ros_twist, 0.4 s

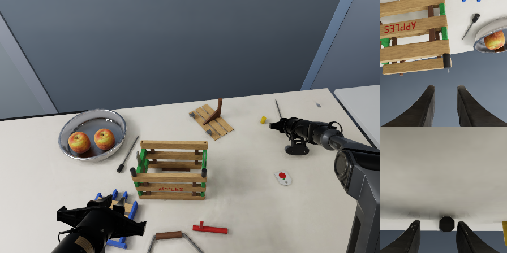R 592 -428 16, 73 -10 -68, 14 99 1, 33. L 236 145 232, 77 -14 -62, 25 96 9, 23. Camera 0 7 746, 65 -7 -76, -10 -99 0

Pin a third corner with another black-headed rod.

right_twist: {linear: {x: 0.000, y: -0.001, z: -0.001}, angular: {x: 0.00, y: 0.00, z: 0.00}}
right_gripper: {position: 0.034}
left_twist: {linear: {x: 0.000, y: 0.000, z: 0.000}, angular: {x: 0.00, y: 0.00, z: 0.00}}
left_gripper: {position: 0.023}
